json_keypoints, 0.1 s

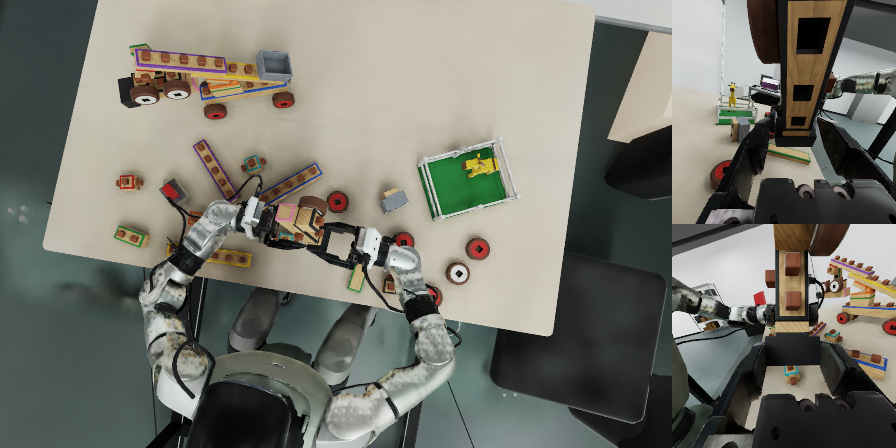R 285 -19 141, 0 100 6, 97 1 -24, 52. L 292 18 166, 7 -98 20, -97 -2 24, 52. Camera 268 -50 935, 7 1 -100, 25 -97 0
{"right": {"points": [284.7, -138.3, 133.9, 250.5, -18.9, 149.6, 320.1, -18.2, 132.4]}, "left": {"points": [283.4, 135.0, 141.9, 257.1, 16.9, 174.6, 326.8, 18.5, 157.2]}}

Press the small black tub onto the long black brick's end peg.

{"right": {"points": [284.9, -138.3, 134.0, 270.2, -18.7, 144.7, 300.6, -18.4, 137.2]}, "left": {"points": [283.8, 129.5, 143.9, 256.3, 11.4, 175.2, 326.3, 12.5, 158.5]}}
